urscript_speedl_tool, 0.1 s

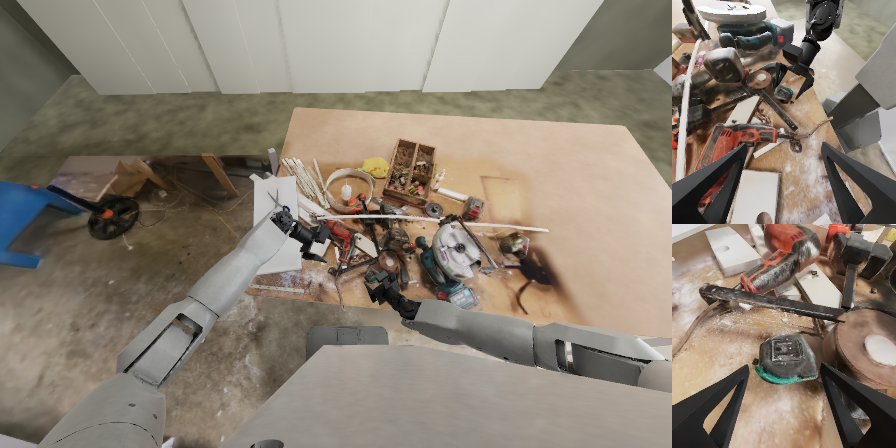R 157 923 191, -43 61 66, 83 -1 56, 84. L -36 768 271, 72 64 -26, -35 1 -94, 88. Base. Camera 949, -1 90 44, 100 1 0

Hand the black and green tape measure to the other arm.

speedl(in_tool([-0.002, 0.001, 0.004, 0.00, 0.00, 0.00]), a=5) # right
rq_move(13) # right
speedl(in_tool([-0.008, 0.000, -0.006, -0.04, -0.01, -0.01]), a=5) # left
rq_move(5) # left
set_base([0.000, 0.000, 0.00])
